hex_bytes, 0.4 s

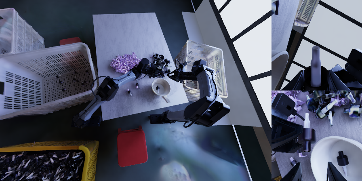R 322 572 301, -56 74 36, 75 65 -17, 32. L 267 615 346, 99 15 -4, 15 -88 45, 28. Camera 745, 9 95 29, 100 -9 0

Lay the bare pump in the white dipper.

7FE7F881C81A7F3801ADA800800800800800800FFF
